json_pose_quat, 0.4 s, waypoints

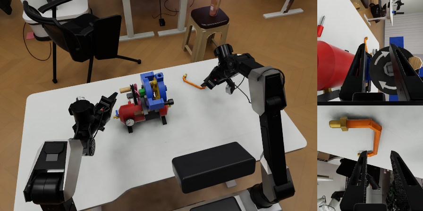R 514 -278 55, 41 30 -86, -66 75 -5, 30. L 458 140 161, 80 -56 -22, 4 -31 95, 30. Camera -51 109 805, 55 -16 -82, -27 -96 0
{"right": {"position": [0.514, -0.278, 0.055], "rotation": [0.253, -0.348, 0.900, 0.070], "gripper": 0.030}, "left": {"position": [0.458, 0.140, 0.161], "rotation": [0.517, 0.730, 0.276, 0.351], "gripper": 0.030}}

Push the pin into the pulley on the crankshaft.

{"right": {"gripper": 0.028}, "left": {"position": [0.549, 0.153, 0.108], "rotation": [0.349, 0.854, 0.156, 0.354], "gripper": 0.031}}
